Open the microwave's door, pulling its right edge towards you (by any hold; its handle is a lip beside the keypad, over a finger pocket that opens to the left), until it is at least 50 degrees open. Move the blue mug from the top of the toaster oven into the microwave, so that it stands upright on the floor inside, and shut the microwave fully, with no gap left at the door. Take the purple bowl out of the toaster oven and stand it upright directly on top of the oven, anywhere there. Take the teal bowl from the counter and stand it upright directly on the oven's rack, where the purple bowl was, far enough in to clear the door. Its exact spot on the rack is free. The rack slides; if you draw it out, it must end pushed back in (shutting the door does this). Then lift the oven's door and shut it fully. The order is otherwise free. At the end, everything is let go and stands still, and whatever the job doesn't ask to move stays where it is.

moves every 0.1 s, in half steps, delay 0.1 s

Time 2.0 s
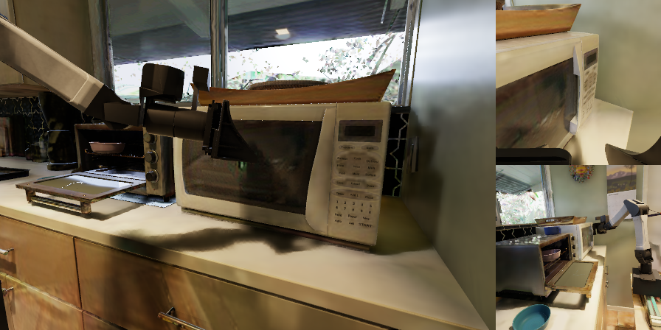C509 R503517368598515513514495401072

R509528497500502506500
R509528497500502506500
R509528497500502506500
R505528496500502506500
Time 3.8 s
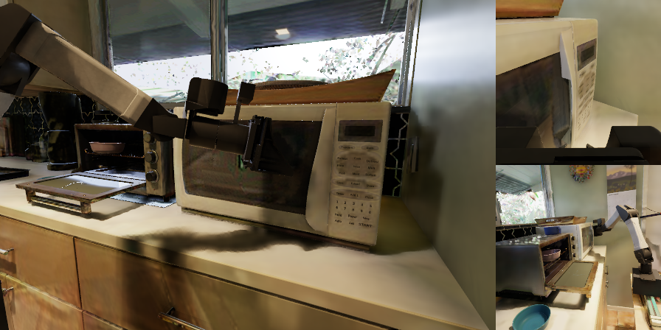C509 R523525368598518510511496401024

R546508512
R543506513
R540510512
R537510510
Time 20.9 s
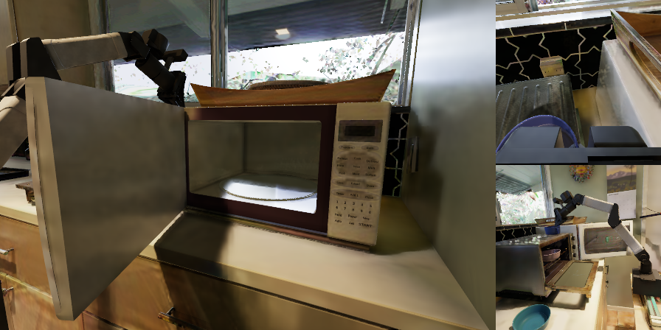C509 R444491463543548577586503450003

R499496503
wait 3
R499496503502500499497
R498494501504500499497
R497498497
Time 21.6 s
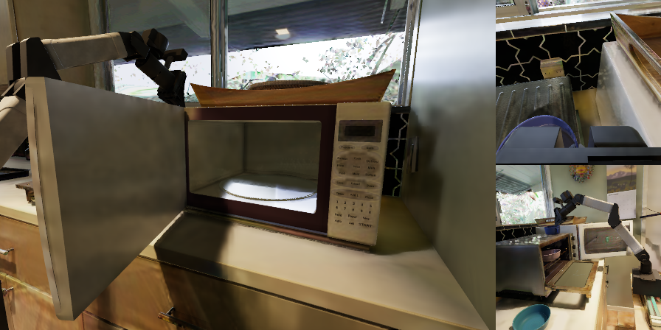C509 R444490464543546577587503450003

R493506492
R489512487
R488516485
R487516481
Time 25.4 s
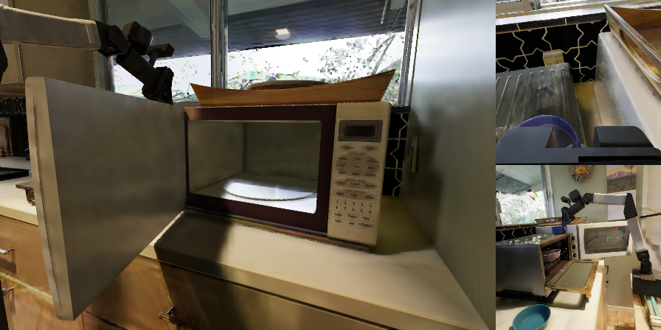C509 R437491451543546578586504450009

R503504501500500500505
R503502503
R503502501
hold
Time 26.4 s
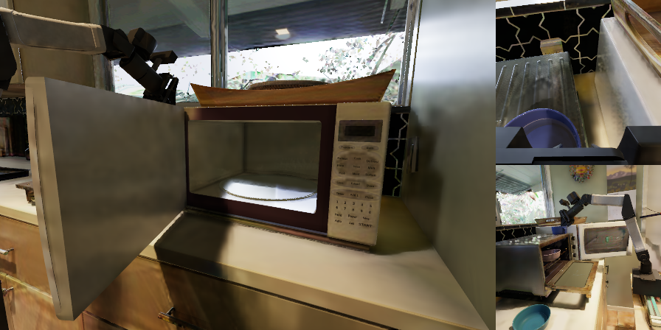C509 R437496451540553574587504450036

R504482507498496501500
R504484507
R504490507498496501500
R504490507
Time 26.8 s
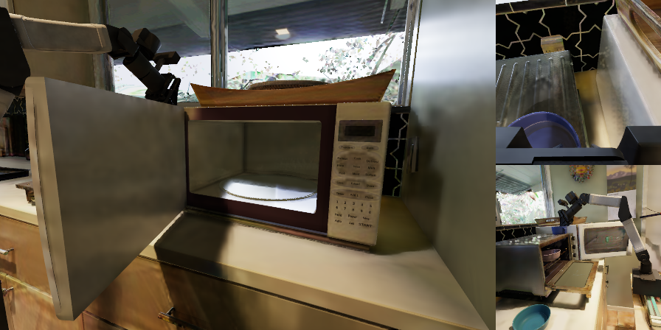C509 R437495452538556574587504451036

R506488506
R506488504500498500500
R503488503
R506486506
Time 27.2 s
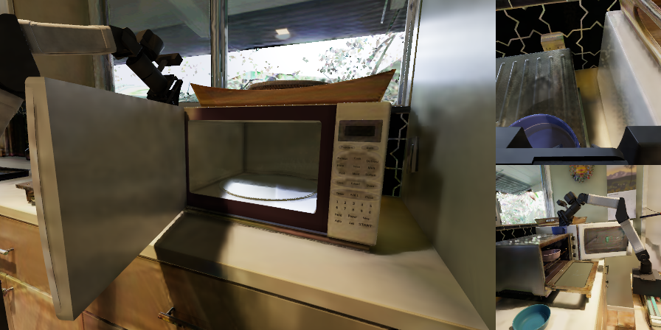C509 R438496453537558573588505452036

R506484506
R506486504
R504486501
R502488499501498497463
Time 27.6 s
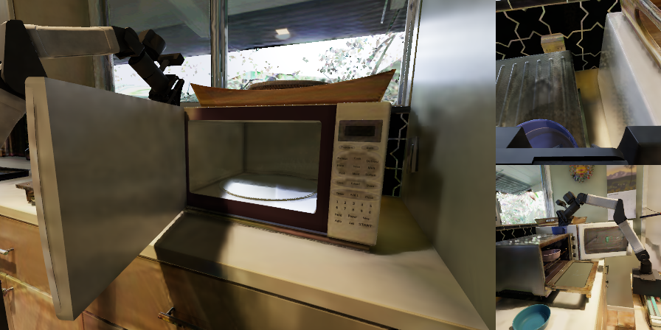C509 R438496455536558573588505452036

R501488497501498497463
R502488499501498497479
R502490499501500497494
R504490499501500497494
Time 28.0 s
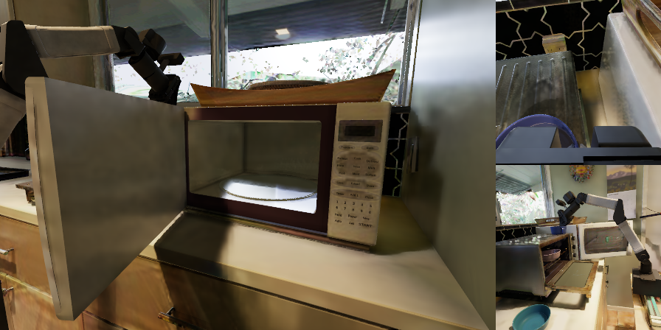C509 R438495455536558573588505453006

R503490497501500497494
R503492497
R503494497
R497490486498500501494
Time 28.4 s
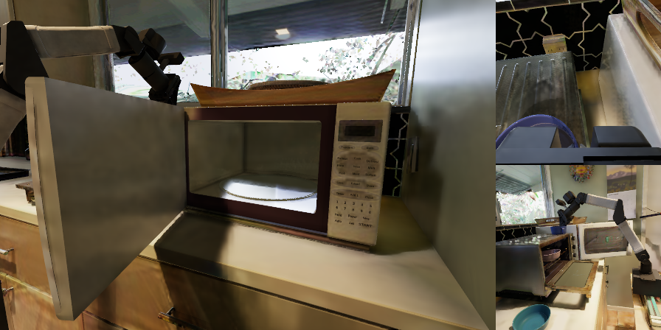C509 R438495455536558573588505453006

R492484477496500501494
R492474475
R492464482
R495456491508500497494
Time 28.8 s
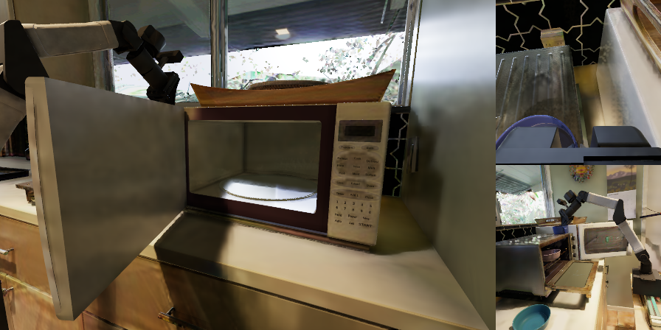C509 R437494451535561571588504453006

R499454498511500496494
R498466501509500497494
R496480501506500500494
R494490502
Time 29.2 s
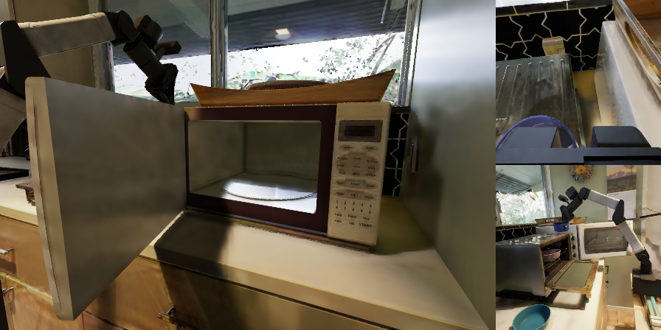C509 R438489450537558573588503453006

R495490504
R495490504
R495488504
R492490503
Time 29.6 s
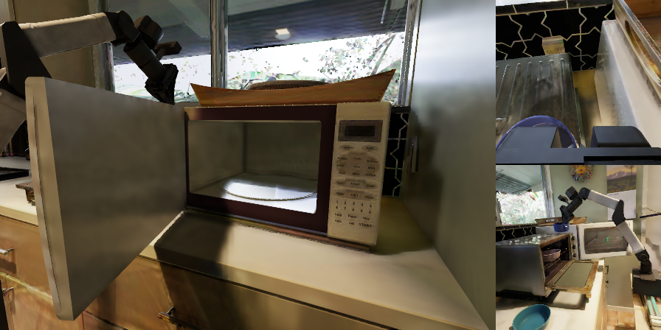C509 R438489450537559572588503453006

R494490502
R494490502
R494492502
R494492502
R496492501
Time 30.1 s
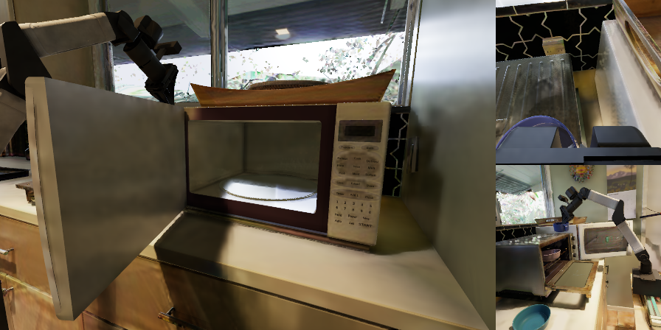C509 R438489450536558573588504453006

R496494499
R495496498
R497494499
R497496497
R497496499
R497496499
R497496497
R499496496
R499496496
R499496496
R499496498
R492488475498500501494
R482480455497498503494
R469474428493496509494
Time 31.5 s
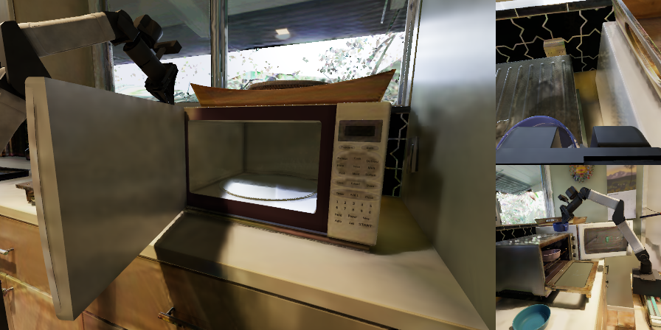C509 R438488450536558573588504453006

R463470411493496515494
R477462396494504515494
R490454391496510514494
R515444389503520508494
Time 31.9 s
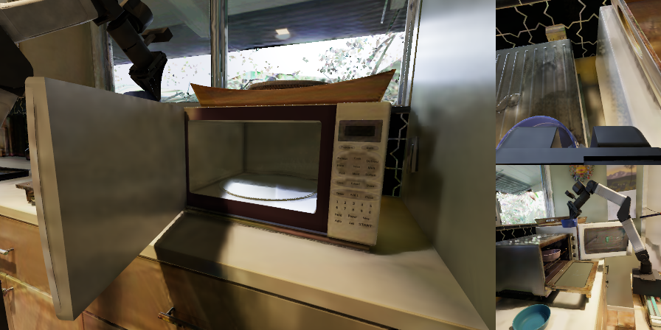C509 R431483433531565569588509452006

R536430395513530500494
R559426395517540494494
R570430389516548492494
R588442393516556490494
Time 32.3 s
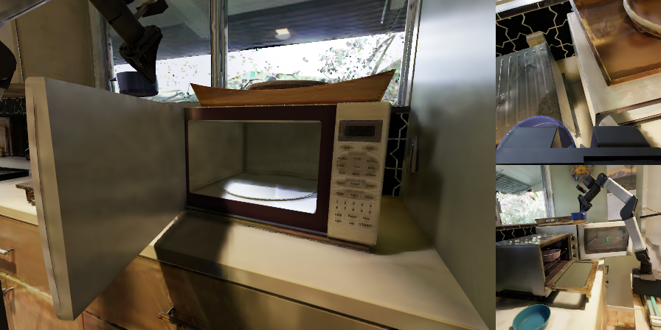C509 R437472415542562566578512439006

R601458393512564492494
R611472398511568494494
R619482402513570494494
R631504413512566498494
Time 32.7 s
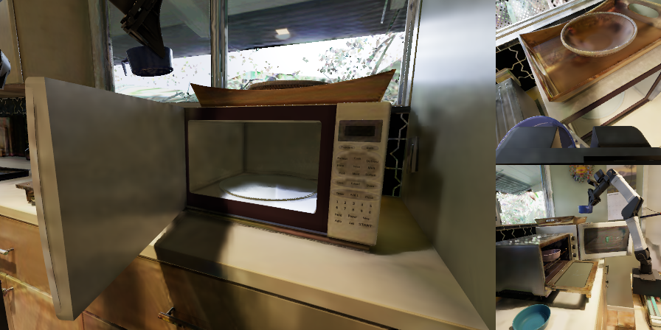C509 R449462399563552557560514421006

R640522420511564501494
R631548421499548504494
R620560425489532506494
R602596435478516516494
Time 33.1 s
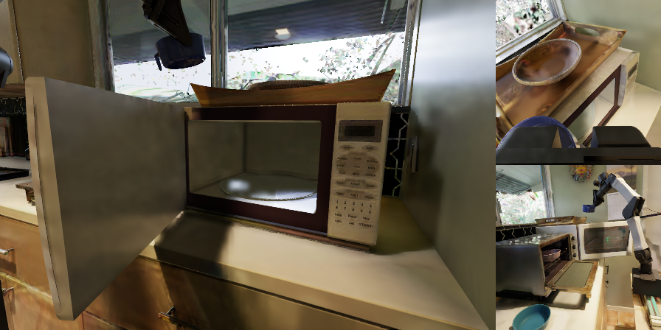C509 R470460384581545537532519407006

R594626447471504525494
R584650467474506534494
R577654484482510540494
R563632497488510534494
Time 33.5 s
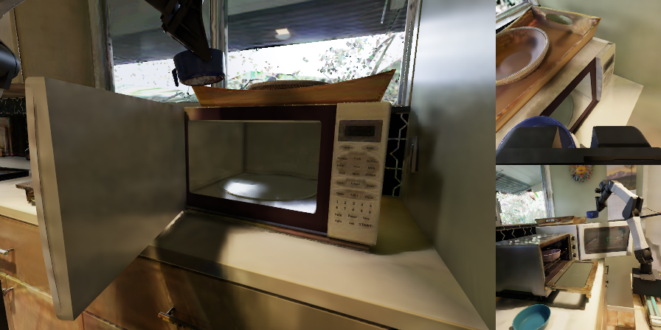C509 R481473374579555527524512404006

R552610499491510529494
R534578495492508520494
R525556493494508515494
R521540493495506510494
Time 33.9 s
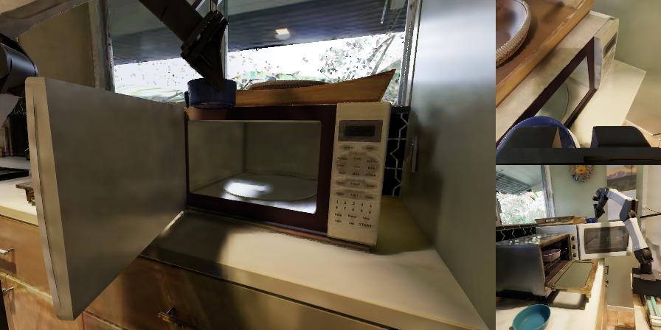C509 R485484375573563524522512403006

R520538491497506510494
R520538491494506508494
R521538493494506508494
R520536495496504508494
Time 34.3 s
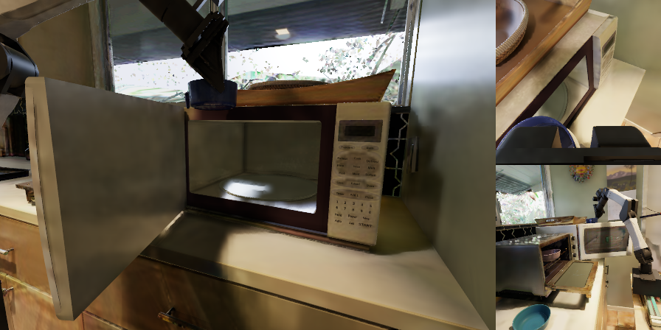C509 R486485375573564524521512403006

R514528497498504505494
R505512496
hold
R498496501
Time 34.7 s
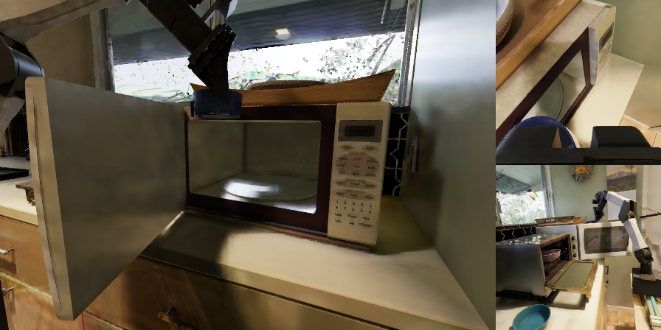C509 R488490374571567521518511402006

R498492501
R496492499
R496492499
R496492499
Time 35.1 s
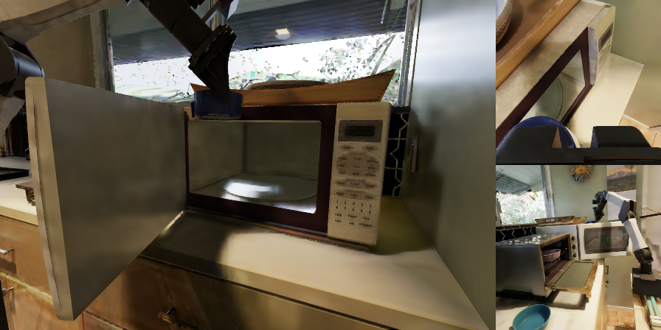C509 R488490374571567520518511402006

R496490499
R496488499
R496488499
R502508499496500501494
R507528502491502505494
R514558510493506509494
R520588523496512514494
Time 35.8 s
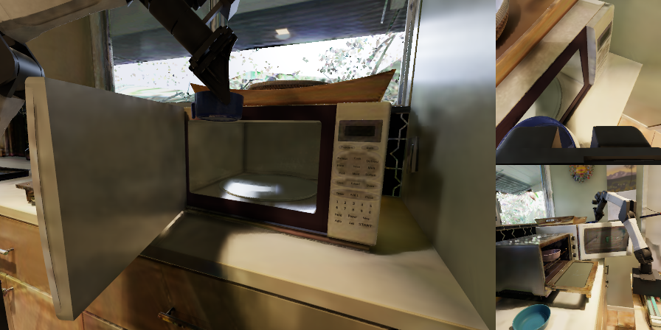C509 R488491374571568519517510402006

R522610539507520521494
R520606552517526519494
R525604561525530517494
R528616562528534520494
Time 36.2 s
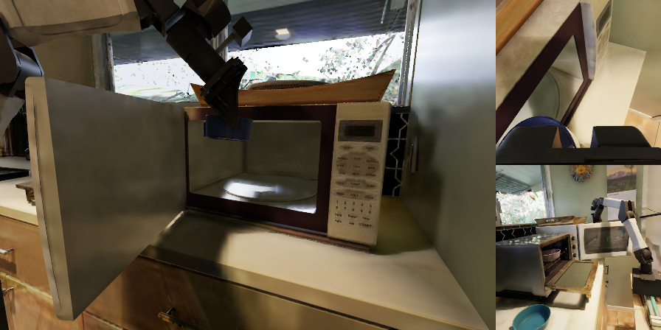C509 R493504378569570515506515401006

R526624563526532521494
R529632564526530521494
R518636557519524523494
R509632552512516523494
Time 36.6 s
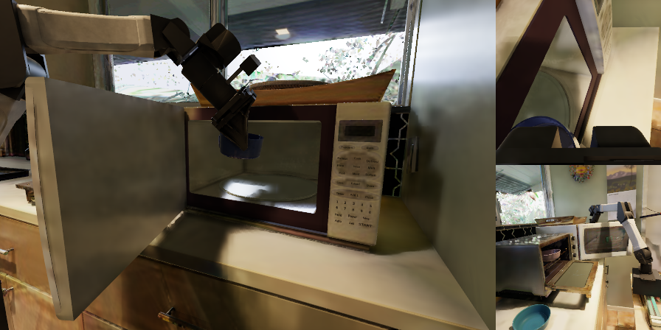C509 R497515386569570515493528404006

R504612541505510520494
R501594534500504517494
R501578527498502513494
R505572526497500510494
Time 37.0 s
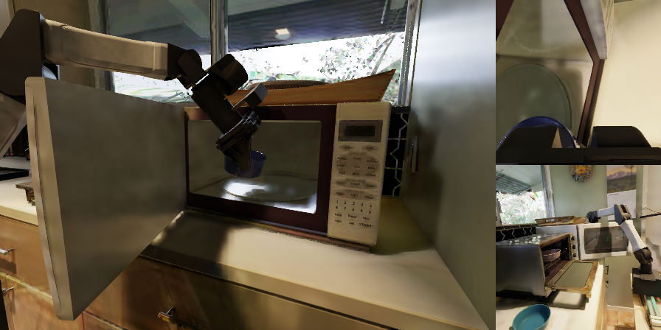C509 R498528392565574515484533407006

R502572525495500510494
R500576523494498513494
R496570520494498513494
R497560516495498510494
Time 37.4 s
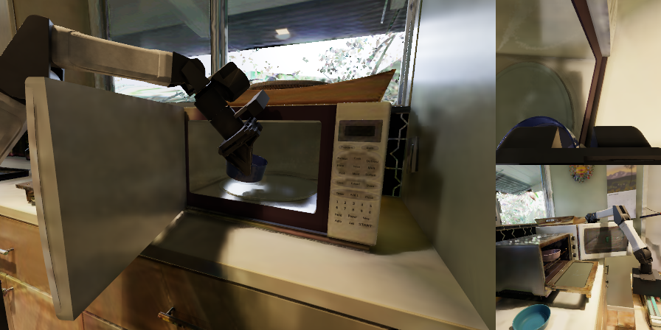C509 R499531394565575515483533407006

R498548513496498508530
R498546511496498508530
R495546510497498510525
R492548507496498512500
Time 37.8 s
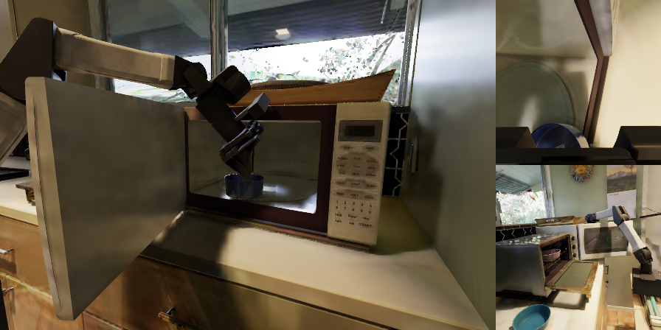C509 R500532395565574515483533407034

R492548507495498510500
R494544506495498510500
R494532502496498508500
R496516499
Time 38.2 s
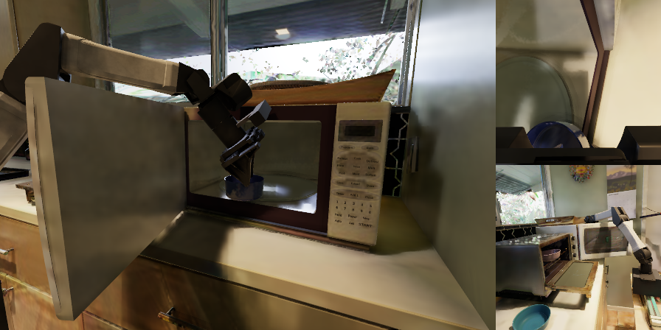C509 R499536396563576514483532407035

R497504497
R487498500502498506500
R477494506508498512500
R478488510512498511500
